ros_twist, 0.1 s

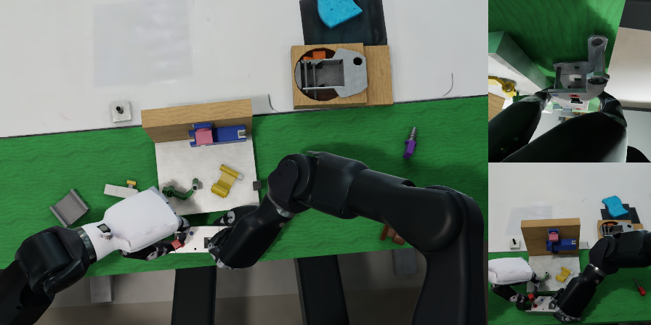R 334 64 28, 18 69 -70, -98 14 -11, 44, tips 6 90 174, 8 152 188, -6 94 121, -25 98 124, -43 98 120. L 326 128 105, -37 -31 -88, 57 -82 5, 11, tips 4 120 162, 5 158 166, 14 113 108, 34 116 106, 51 119 104. Camera 306 23 1218, 13 -1 -99, -5 -100 0

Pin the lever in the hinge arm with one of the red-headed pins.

right_twist: {linear: {x: 0.000, y: 0.000, z: 0.000}, angular: {x: 0.00, y: 0.00, z: 0.00}}
right_gripper: {position: 0.000}
right_thumb: {thumb_x: 0.000, thumb_y: 0.000, thumb_z: 0.000}
right_index: {index_x: 0.000, index_y: 0.000, index_z: 0.000}
right_middle: {middle_x: 0.000, middle_y: 0.000, middle_z: 0.000}
right_ring: {ring_x: 0.000, ring_y: 0.000, ring_z: 0.000}
right_little: {little_x: 0.000, little_y: 0.000, little_z: 0.000}
left_twist: {linear: {x: -0.003, y: -0.002, z: -0.005}, angular: {x: -0.01, y: 0.03, z: 0.02}}
left_gripper: {position: 0.000}
left_thumb: {thumb_x: 0.000, thumb_y: 0.000, thumb_z: 0.000}
left_index: {index_x: 0.000, index_y: 0.000, index_z: 0.000}
left_middle: {middle_x: 0.000, middle_y: 0.000, middle_z: 0.000}
left_ring: {ring_x: 0.000, ring_y: 0.000, ring_z: 0.000}
left_little: {little_x: 0.000, little_y: 0.000, little_z: 0.000}
